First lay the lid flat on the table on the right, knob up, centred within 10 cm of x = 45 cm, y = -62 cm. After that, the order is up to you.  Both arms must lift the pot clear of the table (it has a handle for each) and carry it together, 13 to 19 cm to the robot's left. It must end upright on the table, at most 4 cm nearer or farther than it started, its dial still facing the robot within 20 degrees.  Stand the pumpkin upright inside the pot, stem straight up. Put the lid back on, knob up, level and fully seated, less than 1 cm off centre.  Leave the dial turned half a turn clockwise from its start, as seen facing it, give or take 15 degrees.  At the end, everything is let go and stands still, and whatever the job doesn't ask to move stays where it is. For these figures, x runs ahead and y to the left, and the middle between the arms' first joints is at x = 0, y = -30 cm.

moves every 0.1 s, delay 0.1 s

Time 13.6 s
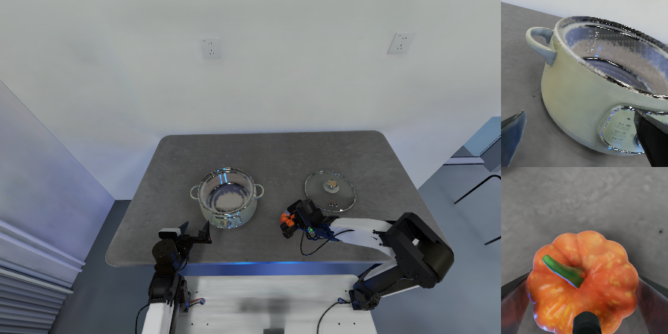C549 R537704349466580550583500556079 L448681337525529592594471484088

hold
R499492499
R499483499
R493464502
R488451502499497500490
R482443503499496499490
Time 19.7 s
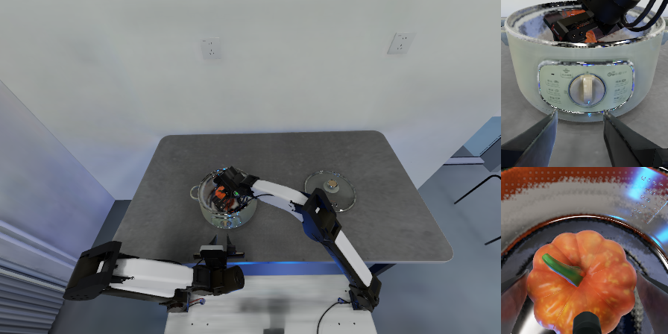C549 R468691375454580539564500577087 L471686327501529596600500499037

R503479497 L507508522499501500494
R506472493500499501500 L507507519499502500492
R510471490501499502500 L507504516500503499495
R516471485503499503500 L505503510500503500500
R519471483504499505500 L504502506500503499500
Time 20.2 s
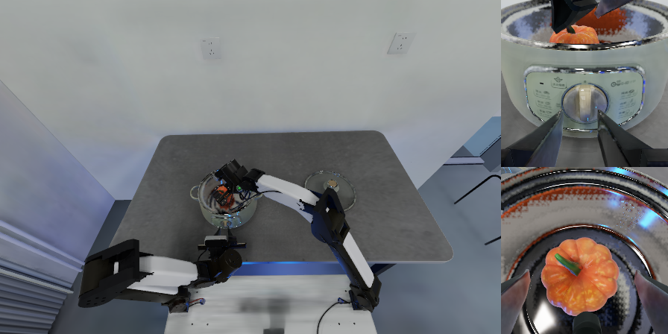C549 R473677371452578540564500577087 L472689335499530596600501500027

R524471485505501507500 L503502503499502499473
R529472488506502507500 L502502501499502500473
R538481495506505506500 L501501500499502500487
R544490502505507505500 L501501500499502500487
R548497506505509504500 L501502500500503506487
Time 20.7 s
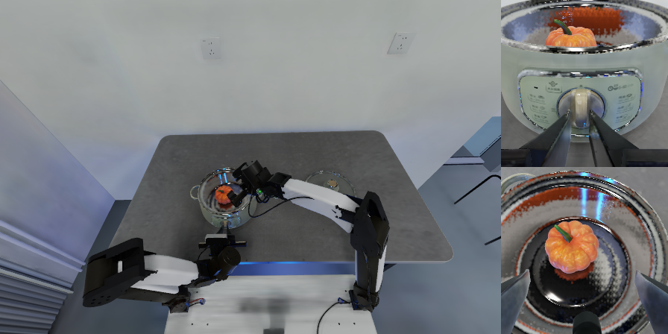C549 R490666365447570549568500573087 L473689336501530595600501499014

R549499507504510504500 L501502500500505513490
R549499507504510504500 L501500500500509527490
R550500508504510504500 L501502500499513539490
R549503507504510503500 L502502500499516547490
R549505507504511503500 L502502500499517551490
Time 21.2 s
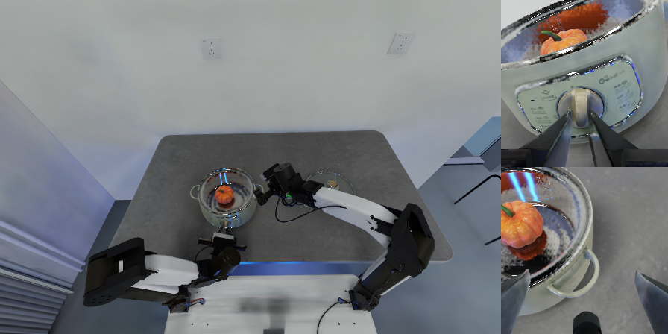C549 R515666367454564561580500561087 L472689336499529596589544487014

R549507506504511503500 L503502500499518552490
R549508507504512502500 L504502500499518552490
R548511507504512502500 L504502500499518552490
R548513506504513502500 L504503500499519551490
R548514506504513502500 L505503500498519551490
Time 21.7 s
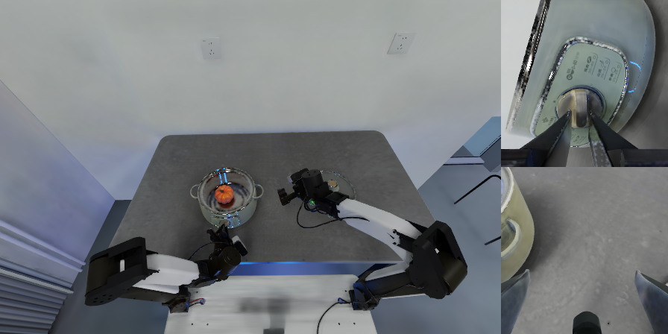C549 R540672370466560572590500543087 L472688336497528596523594473013

R548513506504513501500 L505503500498519551490
R548514506504513501500 L505503500498519551490
R548514506504513501500 L506503500498519551490
R548514506504513501500 L506503500498519551490
R548514506504513501500 L506503500498519551490
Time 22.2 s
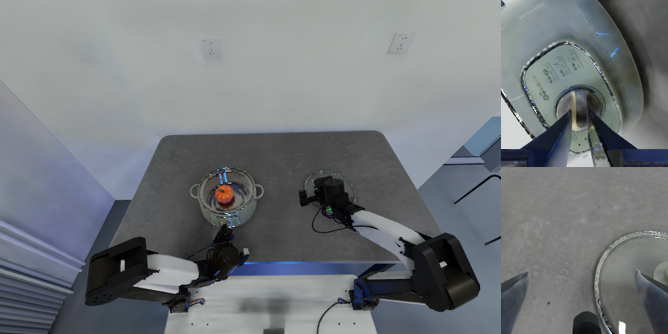C549 R565680372484556581598499521087 L472687337497528596441577476013

R547514505504512501500 L506503500498519551490
R547515505504512501500 L505503500498519551490
R542513505504510501500 L505503500498517546490
R537511504504509501500 L505503500498516541490
R524506503503506501500 L505503500498513529490
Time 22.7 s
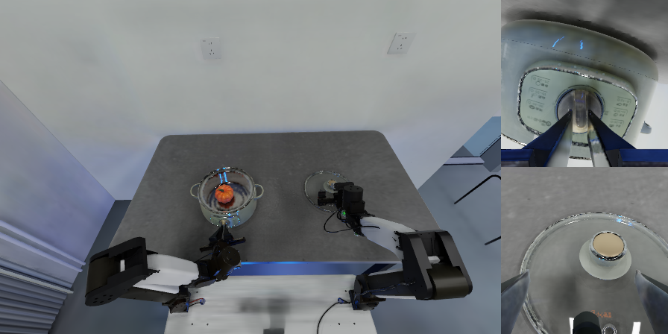C549 R587687374501553585600500499087 L473688337497528596401512493012

R515504502502504500500 L505503500498510519490
R506502502 L505503500498506509516
R502502500 L505503500499504503516
L505503500499503501512
L503501500
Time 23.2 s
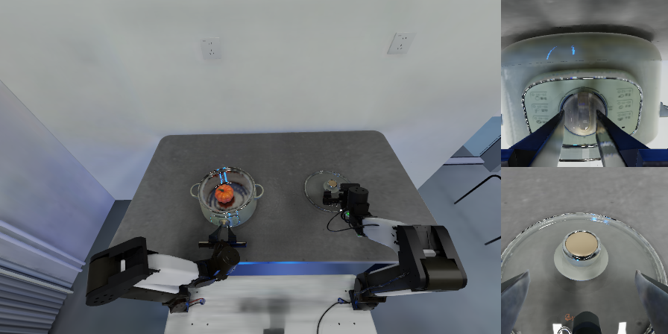C549 R591688375504551586600500495087 L474688337499528596400495500026

L502501499
L502501499
L502502499
L502502500
L502502500
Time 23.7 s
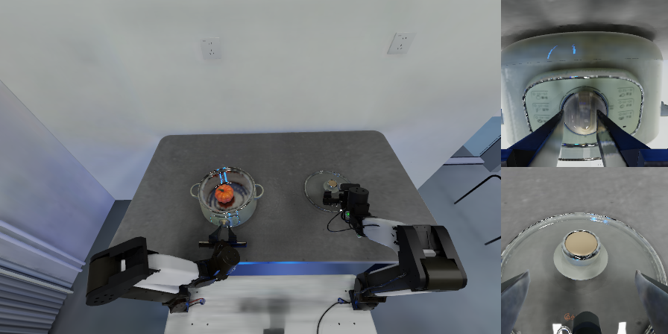C549 R591688374504551586600500495087 L474688337499528596400495500026

L502501500
L502501500
L502501500
L502502499
L502502499
L502502500
L502501500
L502501500
L502501500
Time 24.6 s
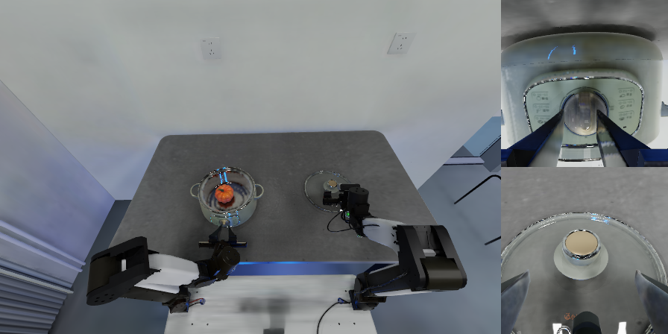C549 R591688374504551586600500495087 L474688337499529596400495500026

L502502500
L502502500
L502501500
L502501500
L502501500
L502501500
L502501500
L502501500
L502501500
R500502504 L502500496
R500504508 L501499493
R500507516501499500491 L499497486
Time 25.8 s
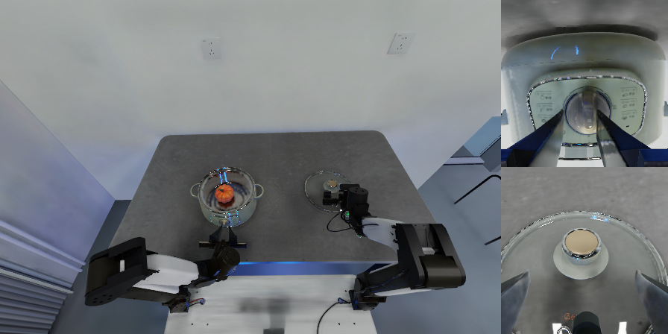C549 R591690376504552585600500495087 L474688336501529596400495502026

R501509522501499500491 L498495481
R501510525501500500488 L496496480
R500510527501500500492 L495497481
R500510525501500500490 L495498486
R499509522501500500493 L495499491
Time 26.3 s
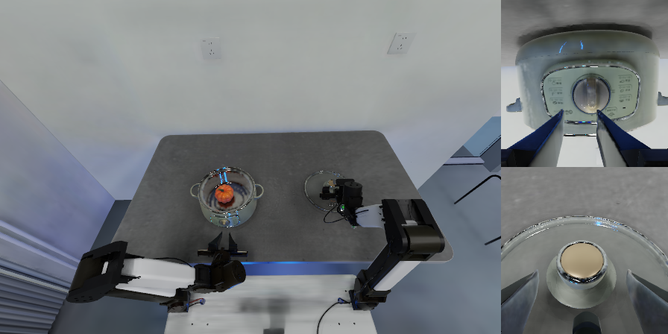C549 R591696387503552586600500496069 L475685327501529596400496503026

R499506515501500500495 L497499496
R499504509 L498499499
R499502505500500500460
R499501502500500500460
R499500501500500500460
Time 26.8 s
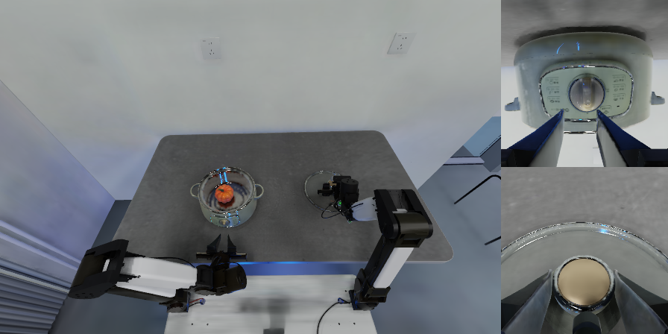C549 R591697391503551586600500496046 L474685326500529596400496502026

R499501500500500500460
R499501500500500501460
R499501500500500501460
R500492502501500500490 L496499500500500497500
R500484504503500500490 L493499501500500494500
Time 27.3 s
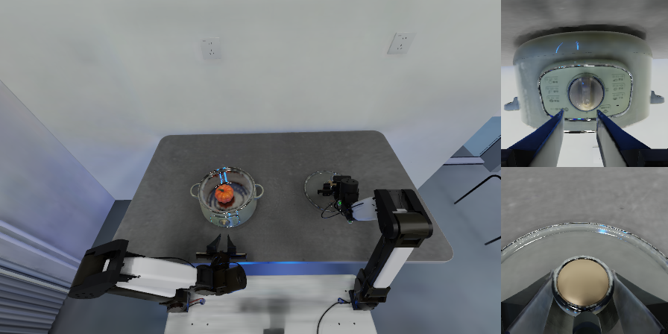C549 R591697391503551586600500496046 L474685326501529596400497501026

R499469506505500500490 L485498503499499488500
R498453511509500500490 L480498504498500484500
R489434512511497500490 L478497505497500482500
R479423511511495500490 L478498505496500482500
R472421505509493500490 L477498505494500482500
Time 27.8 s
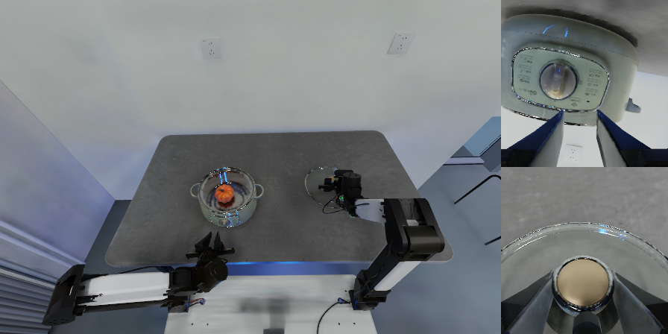C549 R588681392501549587600500499046 L463682328505529596404527497026

R470425501506493501490 L477500504492501483500
R465431498505492501490 L479501504489501484500
R459433498505491501490 L481500505487502483500
R448445496506488501490 L485497508491502481500
R465463498506493501490 L499497505496505487500
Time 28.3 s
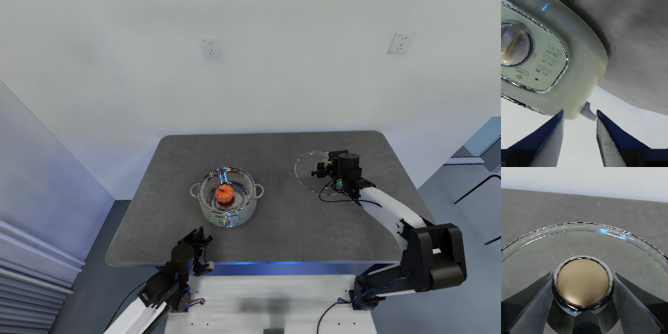C549 R569656389486549586599500516046 L447682332506541591417552482026

R486477502506498501490 L509496501500507494500
R503481505506502501490 L508494500502505498500
R504478507507502501490 L504494501502502499500
R501477507508501502490 L503495501502502499500
R499477507508501502490 L503495501
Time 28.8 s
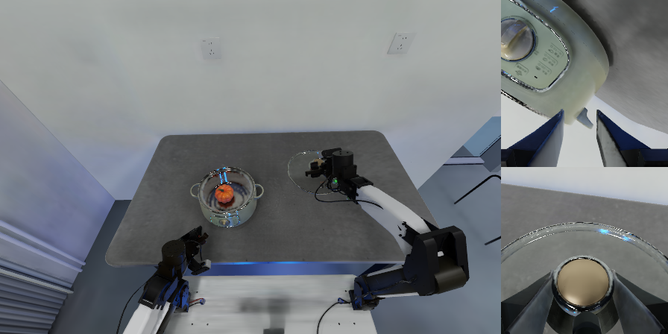C549 R566657388485551585598500518046 L449682332512542590418555485026

R498476507508501502490 L503495501502502499500
R498476507508500502490 L503495501502502498500
R498476507508500502490 L503495501502502498500
R499476507508500502490 L504495501502502499500
R499476507508501502490 L504495501
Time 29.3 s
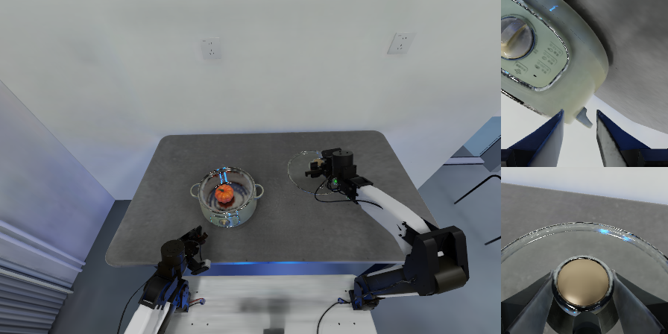C549 R566657388484551585598500518046 L449682332513542590418556485026

R499476507508501502490 L503495501
R498476507508500502490 L502495501
R498476507508500502490 L502495501
R498476507508500502490 L502495501
R499476507508501502490 L503495501
R499476507509501502490 L503495501
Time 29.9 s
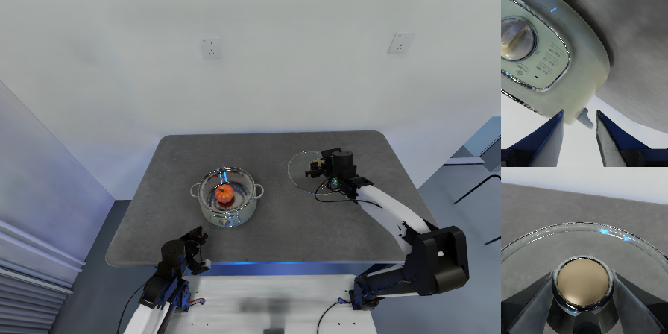C549 R566656388484550585598500518046 L449682332513542590418556486026

R498480506507500502490 L502495501
R499482505506500502490 L502495501
R499483504506500502490 L502495501
R499484504506501502490 L502495501
R500484504506501501490 L503495501
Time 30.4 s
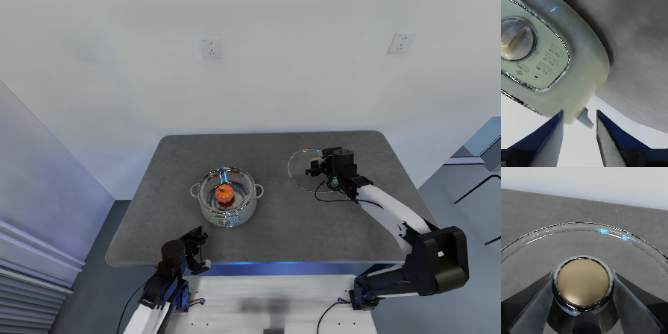C549 R566655388484549586598500518046 L449682332512542590418555485026

R499484504506500502490 L503495501
R499484504506500502490 L503495501
R499484504506500501490 L503495501
R500484504506501501490 L503495501
R499484504506500502490 L503495501
R489484503506498502490 L501494504502501496500
R480483501506496502490 L499494507503501493500
R457482498506492502490 L495491514504503486500
R440482496505488502490 L492491519504504481500
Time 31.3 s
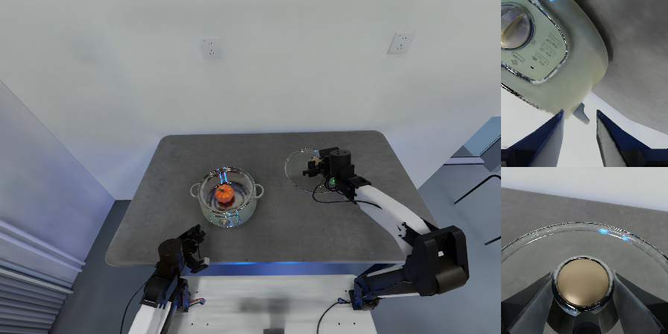C549 R559655387481549585597499522046 L445681335512541590424562482026

R428481494505486503490 L492487522506506478500
R428483493505486503490 L493485524508506477500
R429484493504487503490 L492484525509505476500
R429483494504487503490 L491484525509504477500
R429482494505487503490 L491485525509503477509
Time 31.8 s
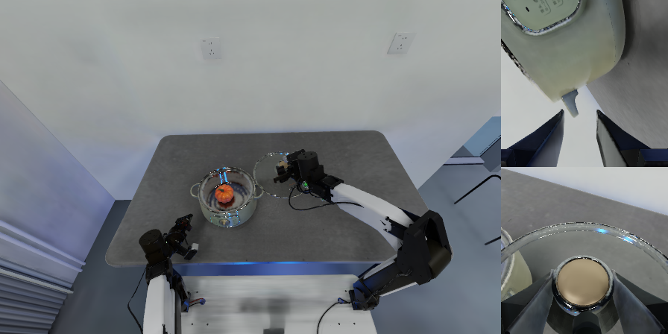C549 R523653382458548577588500548046 L438680346527530592451586486026

R428483493504486503490 L492487524509503477509
R428484492504486503490 L493489524509502477512
R427484492504486503490 L493489524508502477508
R426484491503486503490 L493488522508502480510
R427484491503485504490 L495490518507502482506
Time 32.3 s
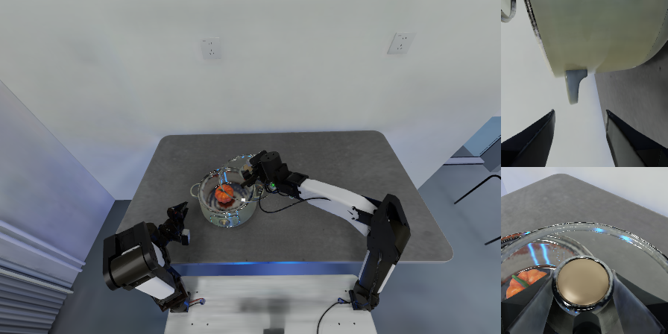C549 R488652377441548565574500567046 L432680359534511593486599493043

R440491492503488504490 L498493511505502487505
R453499494503490503490 L500494506503502491500
R475501499503496502490 L502497501501502495500
R491498502503499503490 L504500499500502497500
R498489505504501504490 L504501498500502498500
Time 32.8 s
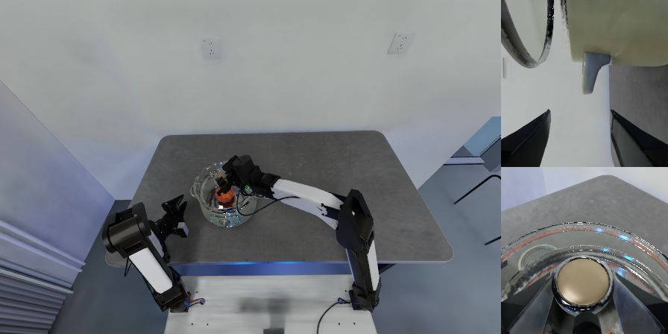C549 R469657373432549555564501577046 L430678362535503594498600497047

R498485505504501505490 L503501498
R497484504504501505490 L503501498
R497484503504500505490 L503501498
R497485503504500504490 L503501498
R497484503503500504490 L503501498
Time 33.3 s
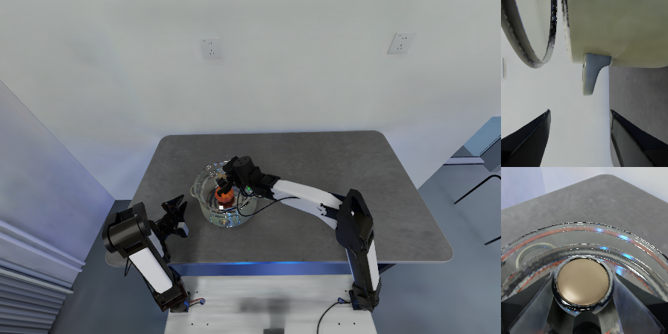C549 R470657373432549555564501577046 L430678362535503593498600497047

R497484503503500504490 L503501498
R497484503503501504490 L502501498
R497484503504501504490 L502501498
R497485503503500504490
R496484503503500505490
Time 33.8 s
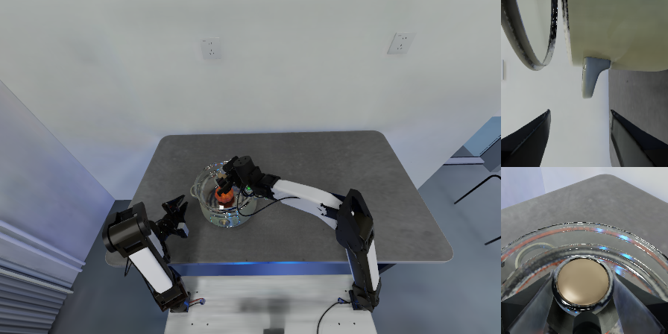C549 R470657373433549556564501577046 L431678362537503593499600497047

R496484503503500504490
R499487504504501504490
R501491505504501504490
R501496504503500504490
R499497504503500505490
R497496504504500505490
R495497503504500505490
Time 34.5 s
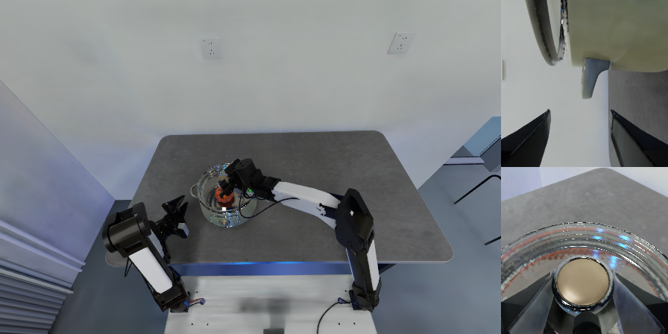C549 R471662374433549556565500576046 L431678362537503593499600497047

R496501502502500503490
R497505501500500501490
R498503501499500499530
R499504500498500498530
R500504500498500498524
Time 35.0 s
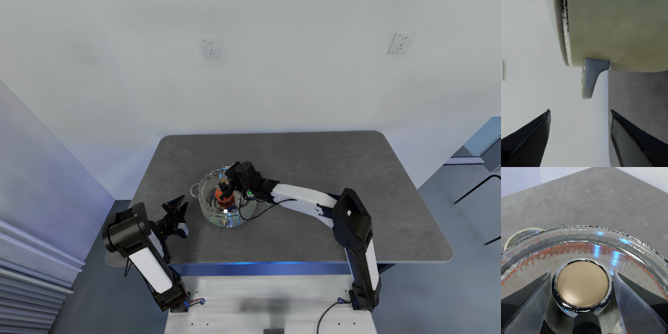C549 R470662375433548557565500576069 L431678362537503593499600497047

R502513497497500496505
R502514497497500496500
R502513497497500497500
R502513497497500497500
R502513498498500497500
R502513498498500497500
R502512498497500497500
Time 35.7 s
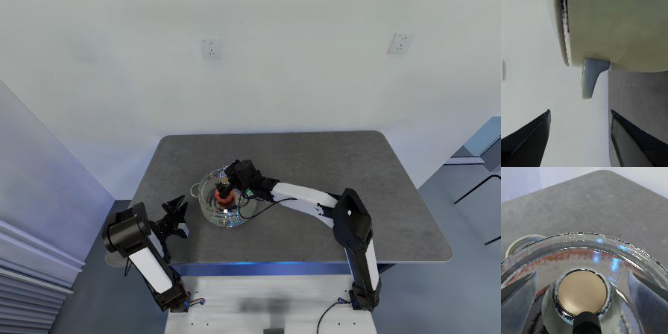C549 R470663375433548556565500576074 L431678362537503593499600497047

R502512497497500497500
R502512498497500497500
R502512498498500497500
R502513498498500497500
R502513498497500497500
R502512498497500497500
R502512498497500497500
R502513497497500497500
R502513497497500497500
R502513497497500497500
R502513498497500497500
R502513498497500497500
R502513497497500497500
R502513497497500497500
R502513498497500497500
R502513498497500497500
R502513497497500497500
R505509495497500497500
R508505493497500497500
R516494487498500496500
R522486482499500496500
R534490480508498491500
